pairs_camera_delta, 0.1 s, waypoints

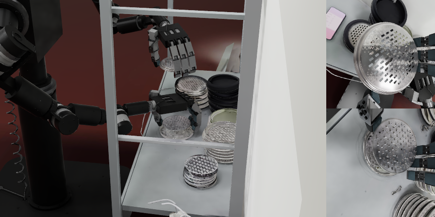R 37 60 2199, -6 85 52, -97 -17 16, 87, tips -106 -44 143, -148 -157 130, -118 -173 133, -87 -186 130. L 18 -178 2236, -3 83 56, 84 32 -43, 94, tips -109 42 144, -149 160 132, -124 182 131, -97 199 123. Camera 1183, 0 -87 -49

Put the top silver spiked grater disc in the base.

R: position x=+1 y=+4 z=+2 rotation rx=-0.3 ry=-0.1 rz=+0.0 grip=-2 thumb thumb_x=+0 thumb_y=+1 thumb_z=+0 index index_x=+0 index_y=+0 index_z=+0 middle middle_x=+0 middle_y=+0 middle_z=+0 ring ring_x=+0 ring_y=+0 ring_z=+0 | L: position x=-2 y=+0 z=-2 rotation rx=-0.1 ry=+0.8 rz=-0.2 grip=-2 thumb thumb_x=+0 thumb_y=+0 thumb_z=+0 index index_x=-1 index_y=+1 index_z=+0 middle middle_x=-1 middle_y=+1 middle_z=+0 ring ring_x=+0 ring_y=+0 ring_z=+0
